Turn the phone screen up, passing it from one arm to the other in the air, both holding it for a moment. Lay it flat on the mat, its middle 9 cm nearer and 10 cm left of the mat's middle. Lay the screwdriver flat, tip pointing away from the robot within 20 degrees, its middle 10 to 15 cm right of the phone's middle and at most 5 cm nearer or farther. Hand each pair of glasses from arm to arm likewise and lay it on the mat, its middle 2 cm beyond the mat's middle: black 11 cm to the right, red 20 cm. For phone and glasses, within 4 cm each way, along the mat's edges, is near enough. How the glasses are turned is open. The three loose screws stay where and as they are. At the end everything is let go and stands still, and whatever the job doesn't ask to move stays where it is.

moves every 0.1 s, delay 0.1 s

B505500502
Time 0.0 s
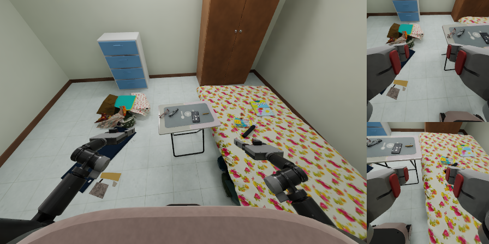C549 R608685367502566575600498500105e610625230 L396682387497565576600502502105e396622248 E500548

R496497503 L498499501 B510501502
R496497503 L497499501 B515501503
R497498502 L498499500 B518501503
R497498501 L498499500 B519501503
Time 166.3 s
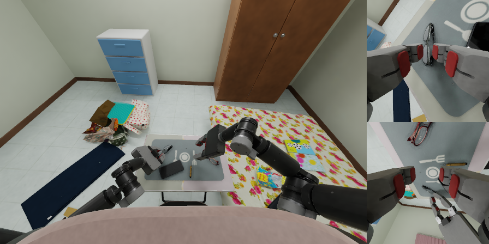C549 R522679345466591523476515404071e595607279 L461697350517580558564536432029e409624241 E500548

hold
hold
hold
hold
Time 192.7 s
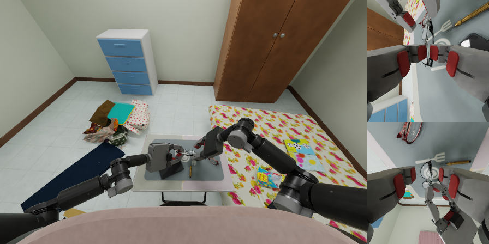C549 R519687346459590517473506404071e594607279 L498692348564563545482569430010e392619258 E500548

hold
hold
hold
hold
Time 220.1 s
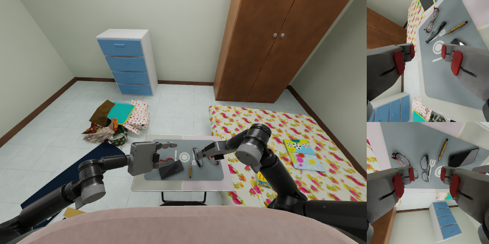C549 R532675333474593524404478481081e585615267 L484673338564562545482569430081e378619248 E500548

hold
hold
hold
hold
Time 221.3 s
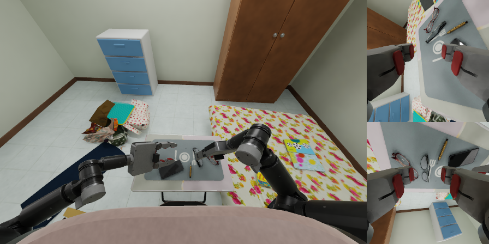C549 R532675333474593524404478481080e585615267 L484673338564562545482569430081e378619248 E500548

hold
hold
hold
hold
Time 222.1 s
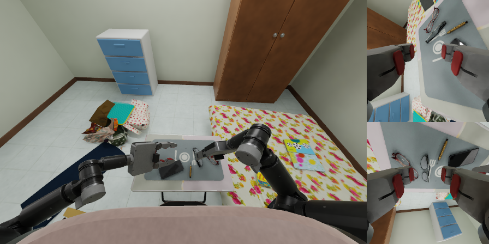C549 R532675333474593524404478481080e585615267 L484673338564562545482569430081e378619248 E500548

hold
hold
hold
hold
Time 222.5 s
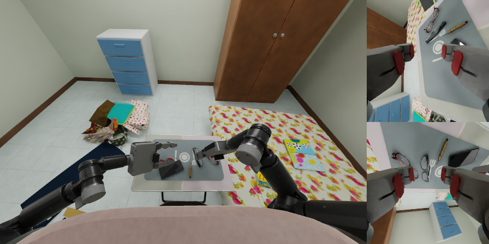C549 R532675333474593524404478481080e585615267 L484673338564562545482569430081e378619248 E500548

hold
hold
hold
hold
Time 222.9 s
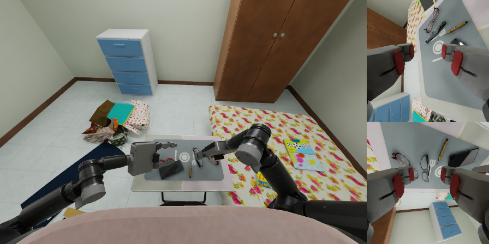C549 R532675333474593524404478481080e585615267 L484673338564562545482569430080e378619248 E500548

hold
hold
hold
hold
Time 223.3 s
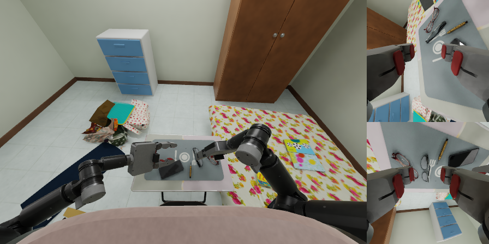C549 R532675333474593524404478481081e585615267 L484673338564562545482569430081e378619248 E500548

hold
hold
hold
hold
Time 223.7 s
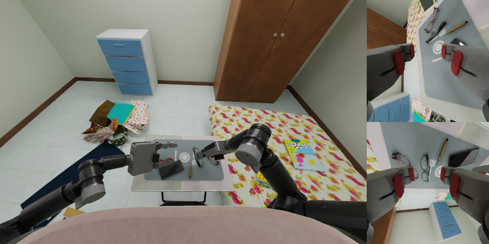C549 R532675333474593524404478481080e585615267 L484673338564562545482569430081e378619248 E500548

hold
hold
hold
hold
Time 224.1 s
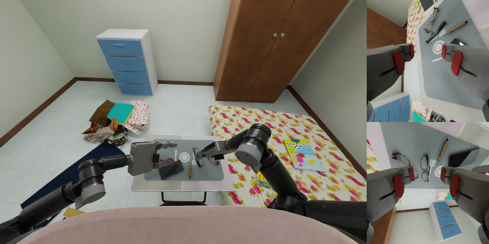C549 R532675333474593524404478481081e585615267 L484673338564562545482569430081e378619248 E500548

hold
hold
hold
hold
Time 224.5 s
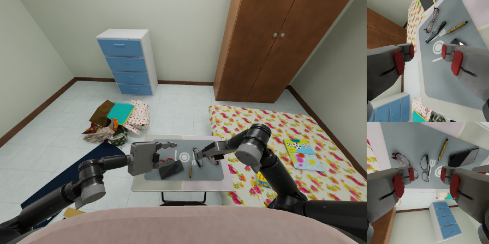C549 R532675333474593524404478481080e585615267 L484673338564562545482569430081e378619248 E500548

hold
hold
hold
hold
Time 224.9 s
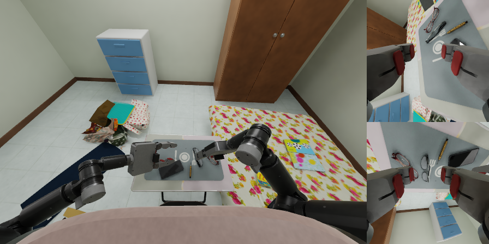C549 R532675333474593524404478481079e585615267 L484673338564562545482569430081e378619248 E500548

hold
hold
hold
hold
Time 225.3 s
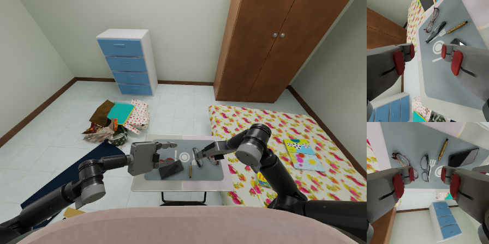C549 R532675333474593524404478481079e585615267 L484673338564562545482569430082e378619248 E500548

hold
hold
hold
hold
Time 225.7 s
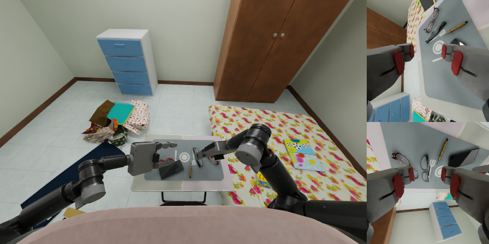C549 R532675333474593524404478481080e585615267 L484673338564562545482569430081e378619248 E500548

hold
hold
hold
hold
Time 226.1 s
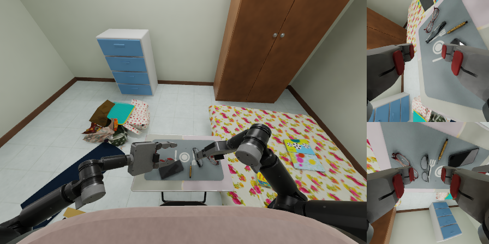C549 R532675333474593524404478481080e585615267 L484673338564562545482569430080e378619248 E500548

hold
hold
hold
hold
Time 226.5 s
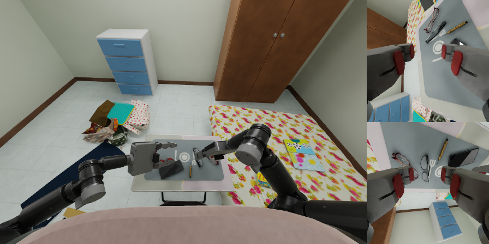C549 R532675333474593524404478481080e585615267 L484673338564562545482569430080e378619248 E500548

hold
hold
hold
hold
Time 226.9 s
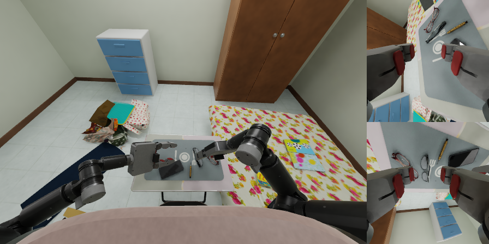C549 R532675333474593524404478481081e585615267 L484673338564562545482569430082e378619248 E500548

hold
hold
hold
hold
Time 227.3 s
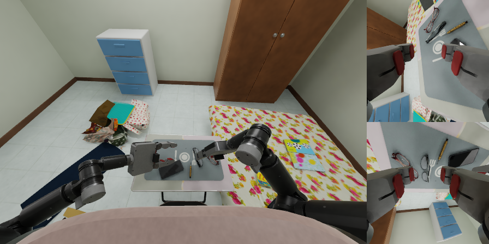C549 R532675333474593524404478481081e585615267 L484673338564562545482569430081e378619248 E500548

hold
hold
hold
hold
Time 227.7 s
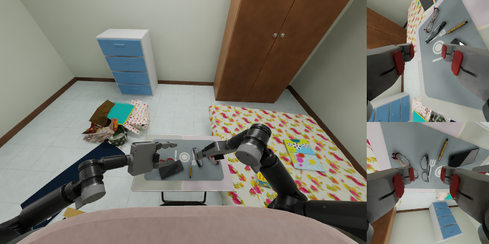C549 R532675333474593524404478481080e585615267 L484673338564562545482569430081e378619248 E500548

hold
hold
hold
hold
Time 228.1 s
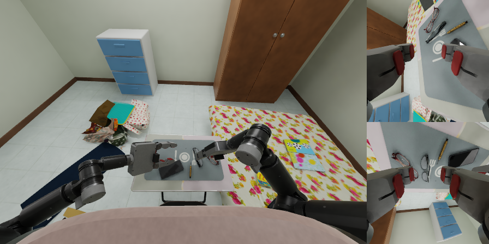C549 R532675333474593524404478481080e585615267 L484673338564562545482569430080e378619248 E500548

hold
hold
hold
hold
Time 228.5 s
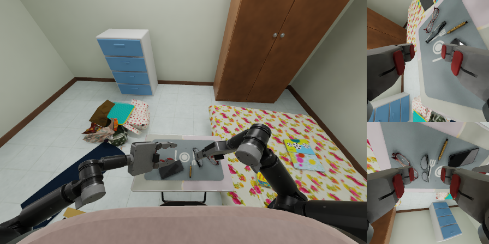C549 R532675333474593524404478481080e585615267 L484673338564562545482569430081e378619248 E500548

hold
hold
hold
hold
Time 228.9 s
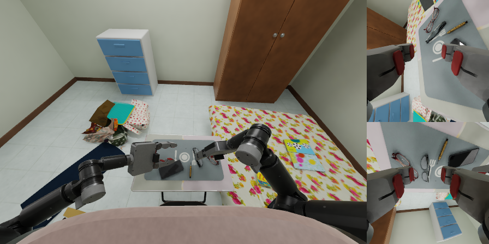C549 R532675333474593524404478481079e585615267 L484673338564562545482569430082e378619248 E500548

hold
hold
hold
hold
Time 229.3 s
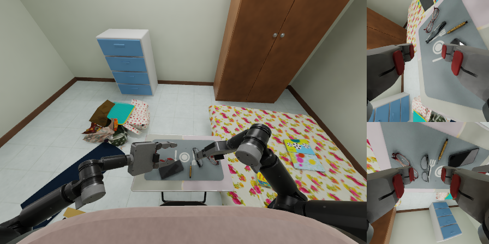C549 R532675333474593524404478481079e585615267 L484673338564562545482569430081e378619248 E500548

hold
hold
hold
hold
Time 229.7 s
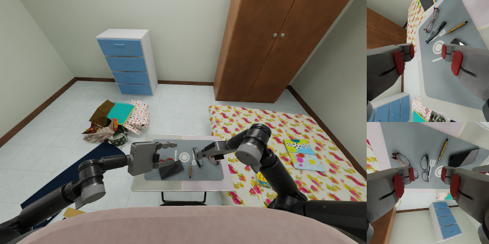C549 R532675333474593524404478481080e585615267 L484673338564562545482569430080e378619248 E500548

hold
hold
hold
hold
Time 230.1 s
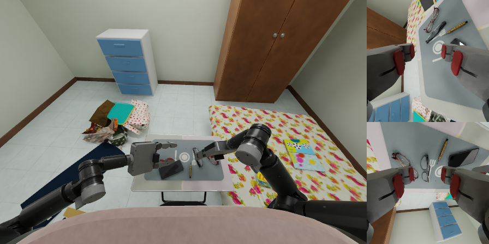C549 R532675333474593524404478481080e585615267 L484673338564562545482569430080e378619248 E500548

hold
hold
hold
hold
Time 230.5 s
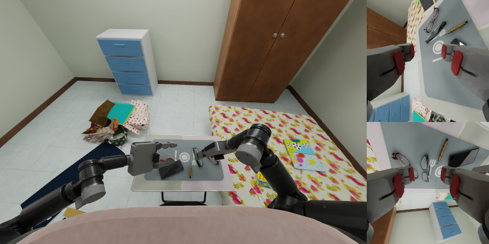C549 R532675333474593524404478481080e585615267 L484673338564562545482569430082e378619248 E500548

hold
hold
hold
hold
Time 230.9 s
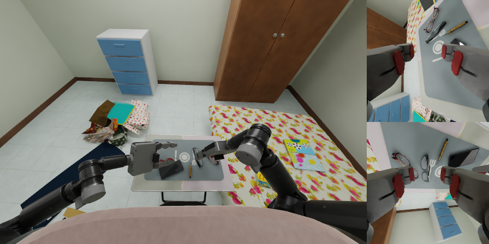C549 R532675333474593524404478481081e585615267 L484673338564562545482569430081e378619248 E500548

hold
hold
hold
hold
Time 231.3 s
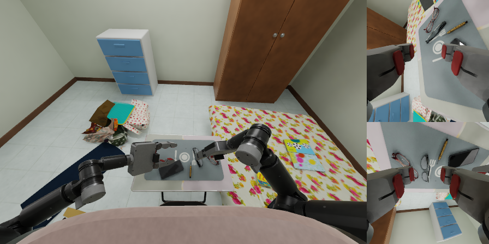C549 R532675333474593524404478481080e585615267 L484673338564562545482569430080e378619248 E500548

hold
hold
hold
hold
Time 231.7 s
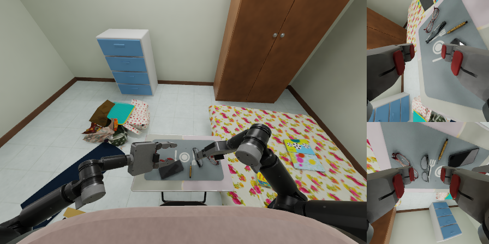C549 R532675333474593524404478481080e585615267 L484673338564562545482569430080e378619248 E500548

hold
hold
hold
hold
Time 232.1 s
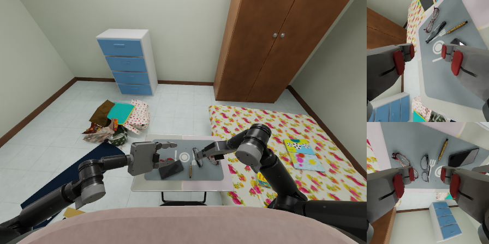C549 R532675333474593524404478481080e585615267 L484673338564562545482569430081e378619248 E500548

hold
hold
hold
hold
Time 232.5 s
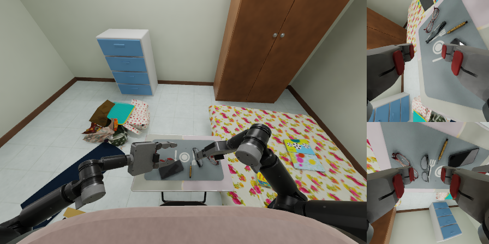C549 R532675333474593524404478481080e585615267 L484673338564562545482569430081e378619248 E500548

hold
hold
hold
hold
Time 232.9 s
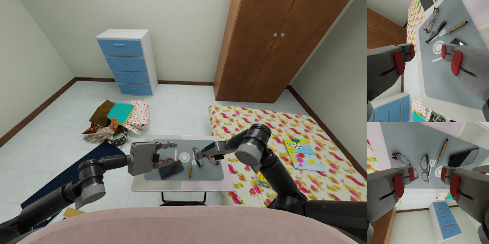C549 R532675333474593524404478481081e585615267 L484673338564562545482569430080e378619248 E500548

done
